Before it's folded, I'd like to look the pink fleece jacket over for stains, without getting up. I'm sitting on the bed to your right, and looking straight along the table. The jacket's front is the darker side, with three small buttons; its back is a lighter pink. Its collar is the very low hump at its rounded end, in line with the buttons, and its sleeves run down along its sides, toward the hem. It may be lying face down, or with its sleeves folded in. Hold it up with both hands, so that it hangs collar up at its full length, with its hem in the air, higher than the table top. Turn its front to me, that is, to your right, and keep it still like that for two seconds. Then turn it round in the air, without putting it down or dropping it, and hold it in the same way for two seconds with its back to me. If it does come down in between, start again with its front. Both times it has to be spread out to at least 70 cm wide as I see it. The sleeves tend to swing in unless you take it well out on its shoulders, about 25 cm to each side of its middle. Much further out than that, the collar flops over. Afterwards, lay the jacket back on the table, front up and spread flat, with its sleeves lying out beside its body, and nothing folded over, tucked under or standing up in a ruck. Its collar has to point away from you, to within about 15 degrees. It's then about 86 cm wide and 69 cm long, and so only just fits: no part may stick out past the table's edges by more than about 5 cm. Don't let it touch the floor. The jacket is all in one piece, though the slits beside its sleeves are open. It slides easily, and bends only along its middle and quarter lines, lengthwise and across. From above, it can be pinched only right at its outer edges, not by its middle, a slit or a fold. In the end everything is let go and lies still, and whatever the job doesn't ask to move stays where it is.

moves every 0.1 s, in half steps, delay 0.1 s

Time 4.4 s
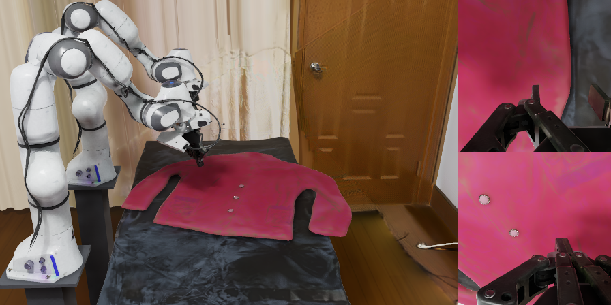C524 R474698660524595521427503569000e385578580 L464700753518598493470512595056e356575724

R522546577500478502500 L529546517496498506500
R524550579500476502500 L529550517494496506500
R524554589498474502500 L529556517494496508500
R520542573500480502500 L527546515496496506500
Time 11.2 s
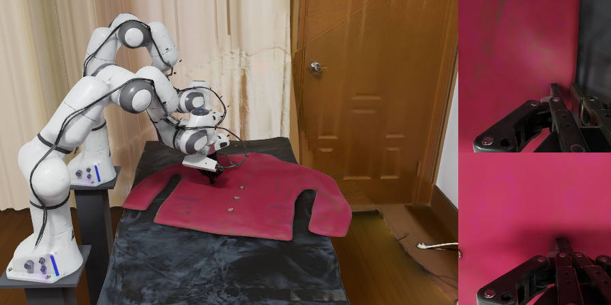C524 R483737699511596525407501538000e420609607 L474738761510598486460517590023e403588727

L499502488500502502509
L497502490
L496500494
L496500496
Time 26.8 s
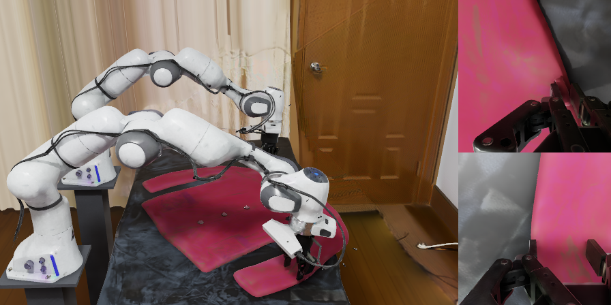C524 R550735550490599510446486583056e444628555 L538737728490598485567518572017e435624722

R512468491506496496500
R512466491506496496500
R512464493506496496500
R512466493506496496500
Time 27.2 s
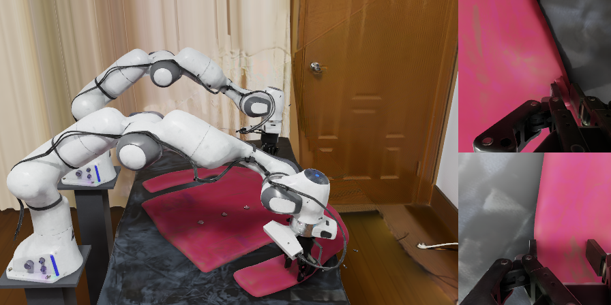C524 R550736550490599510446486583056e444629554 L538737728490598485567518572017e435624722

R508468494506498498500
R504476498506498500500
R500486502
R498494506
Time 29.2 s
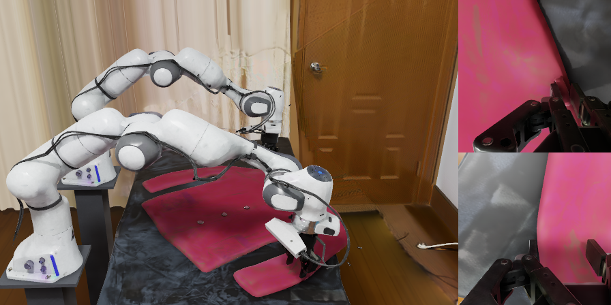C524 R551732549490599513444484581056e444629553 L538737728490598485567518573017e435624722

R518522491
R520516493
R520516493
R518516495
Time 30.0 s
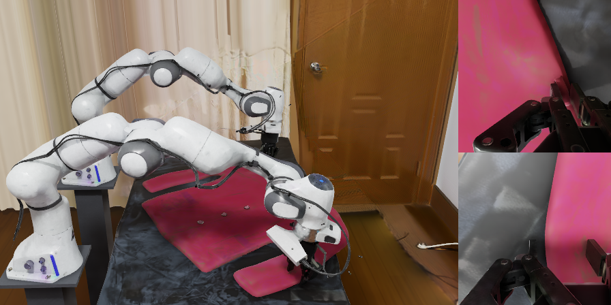C524 R552737548489599513445483582056e446634553 L538737729490598485567517573017e435624722

R514500497
R514498497
R512498497
R510500497
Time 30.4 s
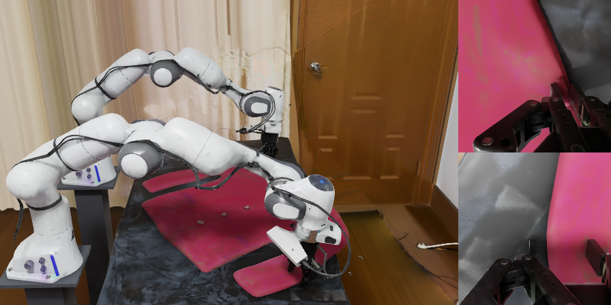C524 R553737547490599513445483582056e446635553 L538737729490598485567517573017e435624722

R506502498
R504502498
hold
hold
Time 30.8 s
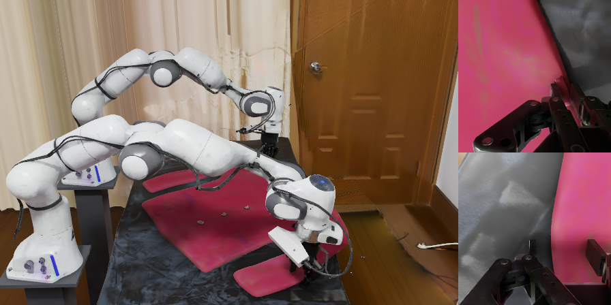C524 R554738547491599513445484582056e446636553 L538737729490598485567517573017e435624722

hold
R496498502
R496498502
R496498502
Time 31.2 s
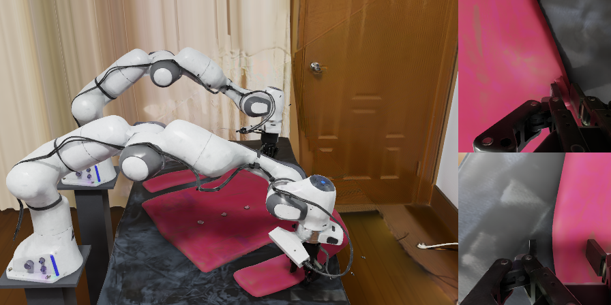C524 R554738547491599513444484581056e446636553 L538737729490598485567517573017e435624722

hold
hold
hold
hold
hold
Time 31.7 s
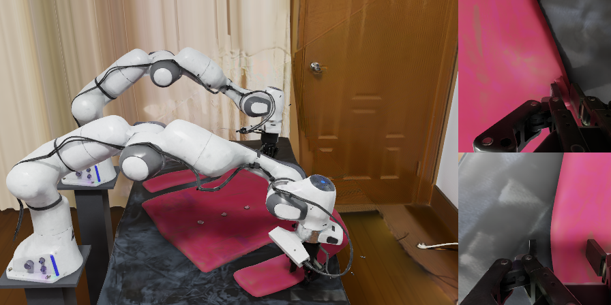C524 R554738547490599513444484581056e446636553 L538737729490598485567517573017e435624722

R498498496
R498498496
R498498496
R498498498
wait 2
R498502498
R498510500
R498516500
R496520500
R496524502
R496528502
R500530502
R502532502
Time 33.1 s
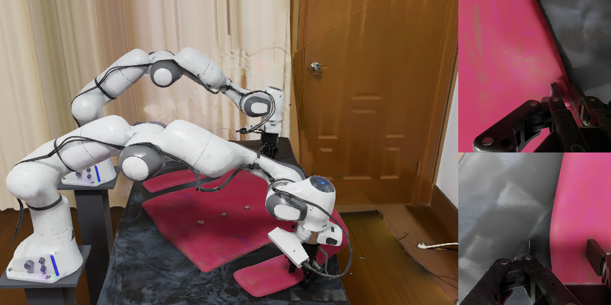C524 R553739547490599513444484581056e446636553 L538737729490598485567517573016e435624722

R502534502500500498460
R504536502500500496460
R504534502500500496460
R502536500500500498460
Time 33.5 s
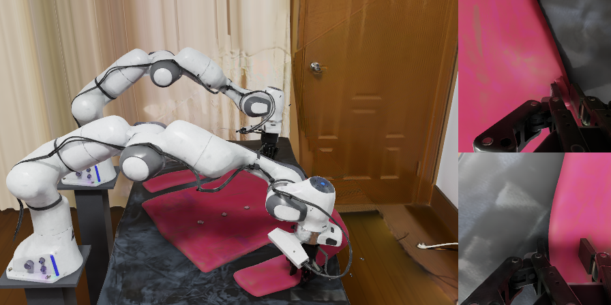C524 R553739548490599513444484581033e447636553 L538737729490598485567517573016e435623722

R500542498500500498475
R496542506502500500484
R496542508502500500489
R496542508502502500489
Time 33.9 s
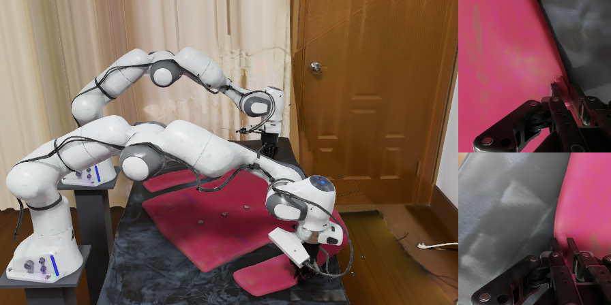C524 R554738547490599512443485581012e446636553 L539737729491598485567517573016e435623722

R496542508502502500489
R496542508
R496542508
R496542508
R496542508
R496542508
R496544508
R494548508
R494550508
R500500500500500500490
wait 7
R492500500
R484496499500504500490
R458494498500508500490
R432492497500512500490
R404492497500516502490
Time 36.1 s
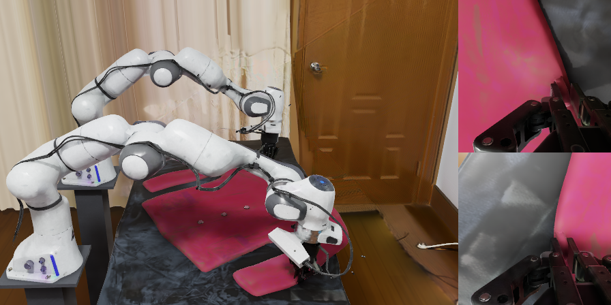C524 R554738547491599512442485580012e446636553 L538737729491598485567517573016e435623722

R376494496502520504490
R370496497504520508490 L496502498
R346502496505522514490 L490504498
R354510495507520518490 L484510495
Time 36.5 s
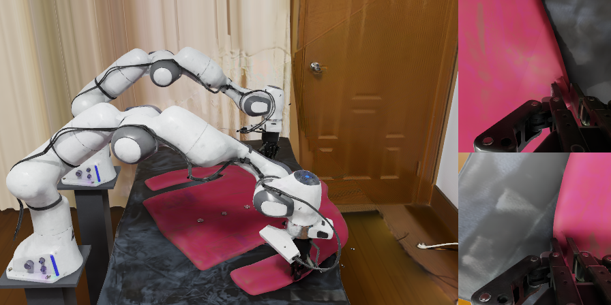C524 R551735547500600510445492583012e442623553 L540735729493599486567515573015e435623722

R334518496507522522490 L480516495498502506490
R354518499507520516490 L480522495498502506487
R380502506506520506490 L490518501500500504488
R389492512504520500490 L494514504500500502488
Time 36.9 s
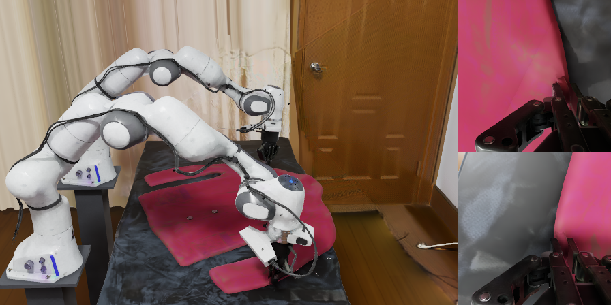C524 R533738546491599511451486586011e436613553 L539735728492599485567516572012e435622722

R405494513504520498490 L496512506
R401492517504520498490 L498512506
R395492521504522498490 L500510506
R409492519504520496490 L502508506
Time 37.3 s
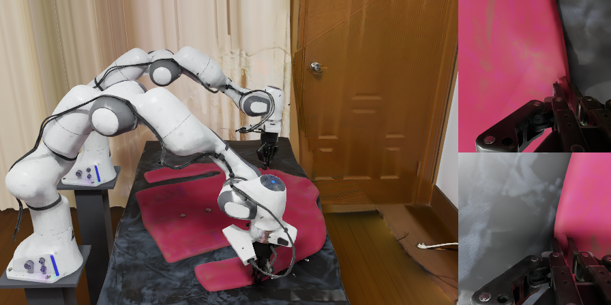C524 R521738546491599512456486589011e430605553 L538736728491598485567517572011e435622722

R405492523504522496490 L502508506
R399492525504522496490 L504506506
R413492524504522496490 L506504506
R407492527502522496490 L506504504
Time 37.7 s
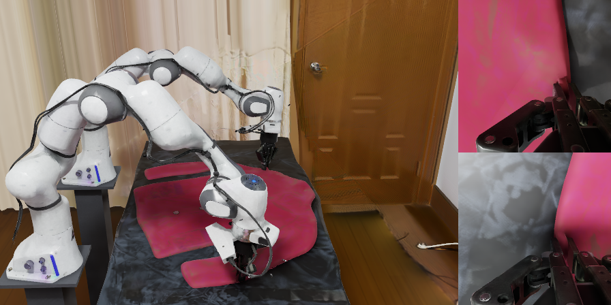C524 R509738548492599512461485591011e424598554 L537736728490598485567517573010e435622722

R402492529502524496490 L508504504
R417490528502522496490 L508502504
R408490531502522496490 L508502502
R404490533502524496490 L508502502
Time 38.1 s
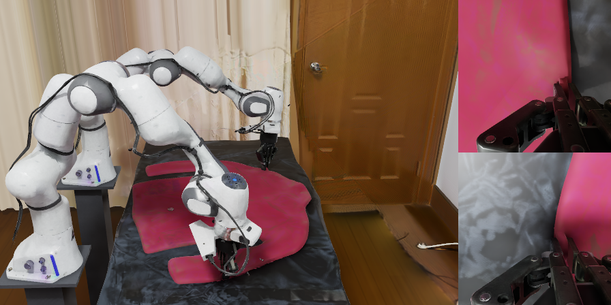C524 R497738550493599513467485593011e418593556 L537736728490598485566518573009e435622722

R418490530502522496490 L510502502
R416490532502522496490 L510500500
R416490534502522496490 L510500500
R428490530500520496490 L508498500
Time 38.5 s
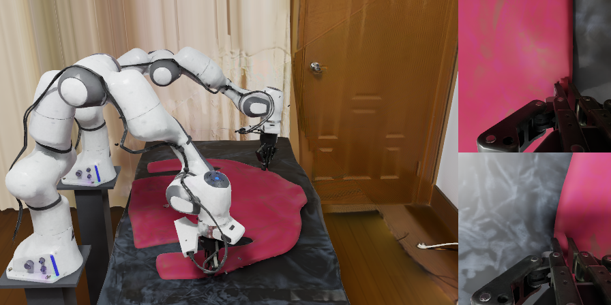C524 R486738553493599514473485595011e412588557 L537737729490598485567517572009e435623722

R441490527500518496490 L508498500
R459490520500514496520 L506496500500498500522
R475490515500512496520 L506496500500498500522
R485490511500510496520 L504496500500498500522
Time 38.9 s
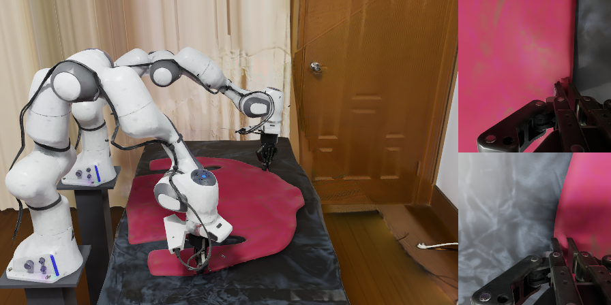C524 R479738556494599514478485596016e408586559 L538737729491599486568517572014e435623722

R492492510502508496510 L500496498500498500511
R494492510502506496500 L498498494
R496492510500506494500 L496498494
R498492508 L496498494
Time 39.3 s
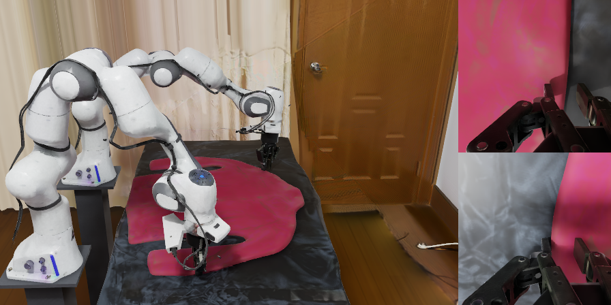C524 R478738556494599515481485597031e407585559 L539737729491599486567516572030e435623722

R498492506 L496498494
R498492504 L496498494
R500494502 L496498494
L496498494
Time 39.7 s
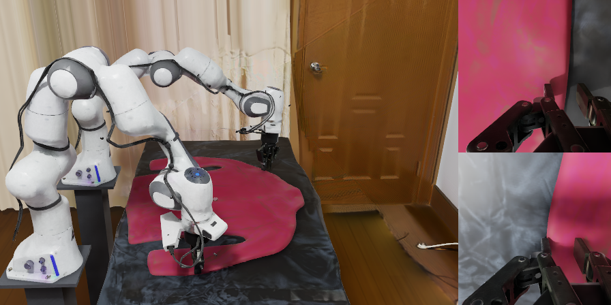C524 R477737557497599514482485597031e406584559 L539737729491599486567516572030e435623722

R510484502500492500505 L494492498500500502526
R516470505502486502505 L494486500502502502526
R535456516502476502526 L494482504502504502525
R555444525502466502521 L494478504502504502512
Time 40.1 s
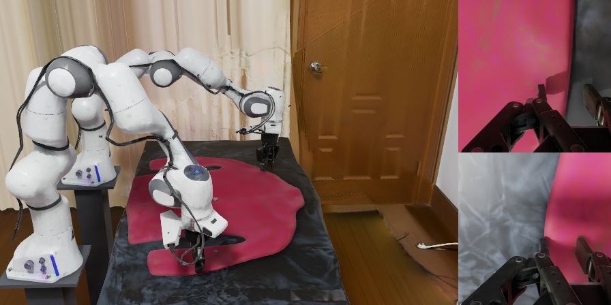C524 R478735558497599514479485597035e404584560 L539737728491599486567516572050e435623722

R565444527500462502521 L492476506504504504500
R575454532500462504508 L490474507504504504500
R579466532498464506500 L490472509504506504500
R584476532498464506500 L489472511506506502500
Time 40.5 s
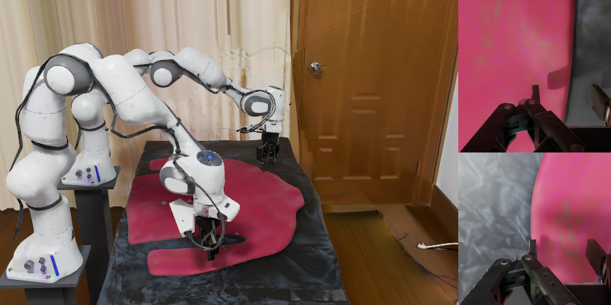C524 R487726564497599515465485592056e402583562 L539735728491598485567517572056e435623722

R569492519498472506500 L487476513506506502500
R575506520498472506500 L485476513506506502500
R581516520498472508500 L483476515506506504500
R593520527498470508500 L483474515508508504500
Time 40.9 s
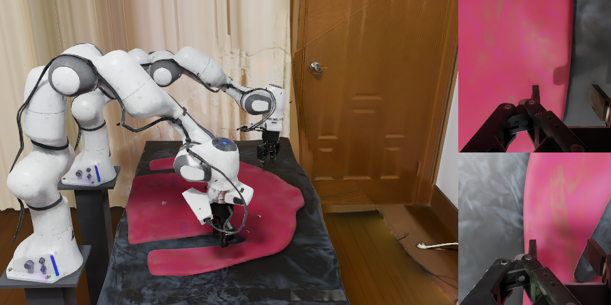C524 R495720569496599514455486588056e404583563 L540734728491599485568517572056e435623722

R579522520498476508500 L483476515508508504500
R583526520498476508500 L485478515508506502500
R587528520498476508500 L487482513506506502500
R595526525498472508500 L487484515506506502500
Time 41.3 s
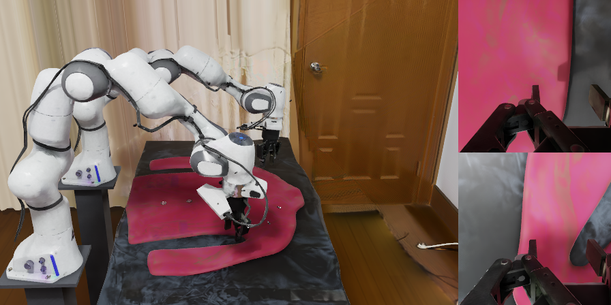C524 R506719576494599514444486582056e411587563 L539732728490599486568517571056e435622722

R581526516498478508500 L485486515506506502500
R585530518498476508500 L485486515506506502500
R589534518496476508500 L487488511504504502500
R597534523496472506500 L488490505
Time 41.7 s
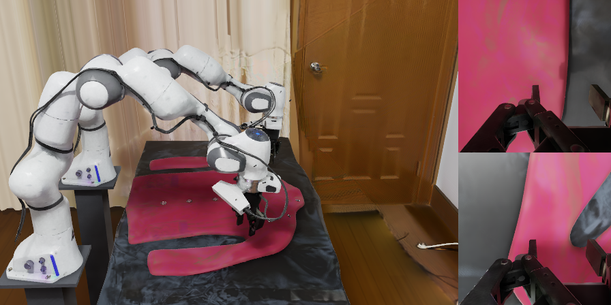C524 R516718582493599513437485576056e418592564 L539731729490599488569516571056e434622721

R581534514496478506500 L490496503
R585540516496476506500 L492500500
R587544514496474506500 L494504500
R595546519496472506500
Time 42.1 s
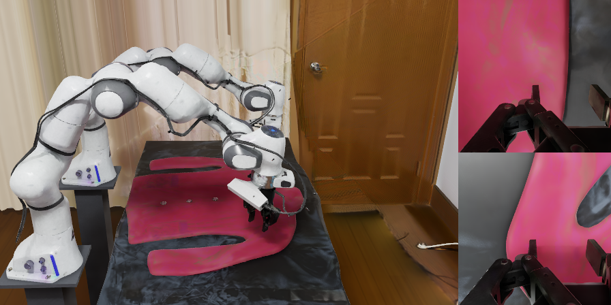C524 R524718588492599513430485570056e425598566 L538730730489599489569516571056e434620721

R581546512496478506500
R581554512496476506500 L504502500
R578558508494474506500 L506500500
R574558506494474506500 L506500500
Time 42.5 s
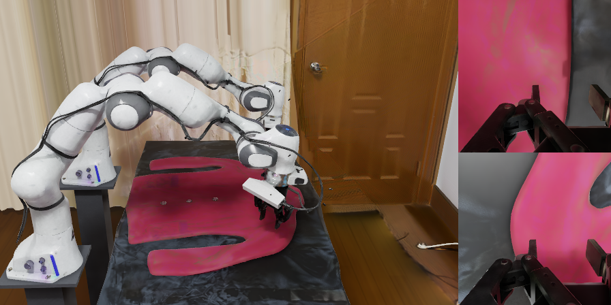C524 R535720595490599512422485560056e433607568 L537731730488599489569516570056e434620721

R570556503494478506500 L506500500
R562554497494480506500 L506500500
R547548486494486506500 L506500500
R539546482494490504500 L504500500
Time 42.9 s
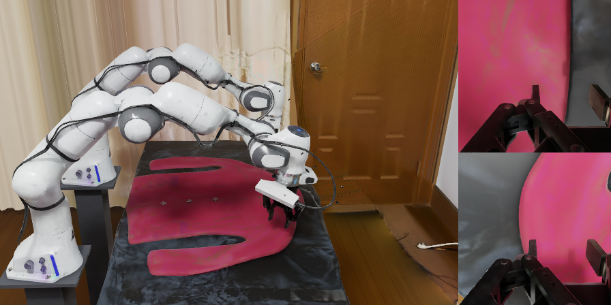C524 R542723600488599511416485552056e439616570 L537730730489599489570516570056e434620721

R533546478494492504500
R529544477494492504500
R525546479494492506500
R525546479494494506500
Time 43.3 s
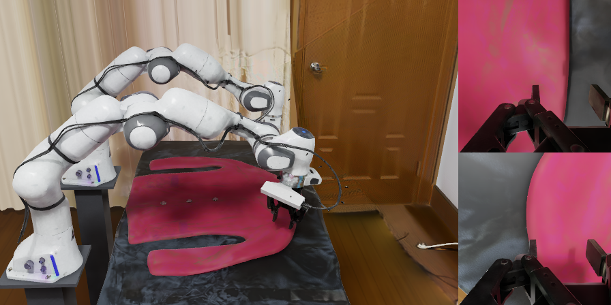C524 R546725601488599511415485550056e442622572 L537730730489599489570516570056e434620721

R525548479494494506500
R525548477494494504500
R519544473494494504500
R515540471492496504500
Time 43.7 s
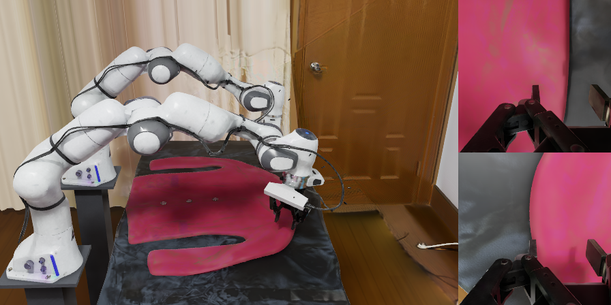C524 R548727603488599511414484548056e444625572 L537730730489599489570516570056e434620721

R512536469492496504500
R510534468492496504500
R508534466492498506500
R506534466494498506500
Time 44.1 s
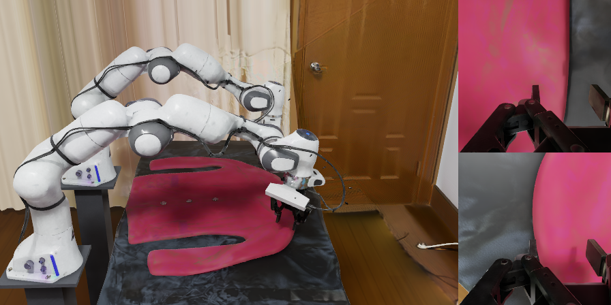C524 R549728603488599510413484548056e444627573 L537730730489599489570516570056e434620721

R509532472
R513522479
R515510485
R510496493
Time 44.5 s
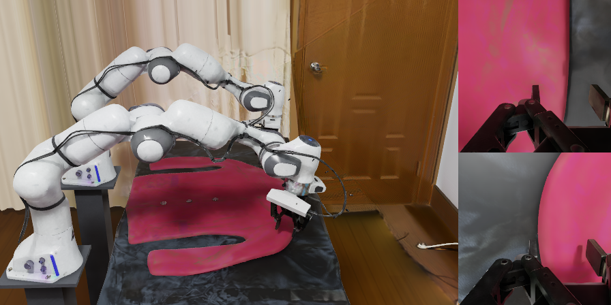C524 R548733600485599507414483547056e446631573 L537730730489599489570516570056e434620721

R506488498
R500488504
R496492506
R494496506
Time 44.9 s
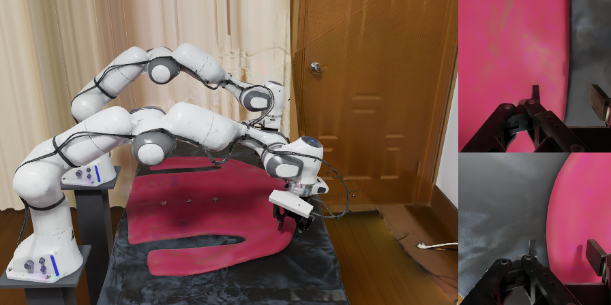C524 R550732599486599508414484548056e446633572 L537730730489599489570516570056e434620721

R494498502
R494498500
R494498500
R494498500
R494498500
R494498500
R494498498
R496496498
